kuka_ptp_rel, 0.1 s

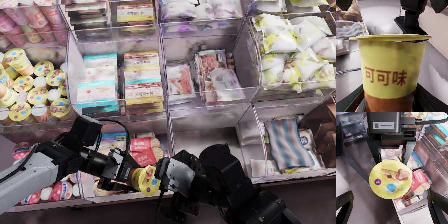R joints 32 47 39 -36 -29 -26, 168 -78 374, 27 74 -61, 94 -34 0, 97. L joints -31 95 50 -23 62 65, 195 -10 302, -31 -85 -43, -94 33 1, 53. Camera 77 -74 945, 43 -4 -90, -7 -100 1

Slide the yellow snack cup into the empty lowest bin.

R: PTP_REL {A1 -0.07, A2 0.04, A3 0.18, A4 -0.21, A5 -0.06, A6 -0.05}
R: GRIP(98.2)
L: GRIP(12.9)
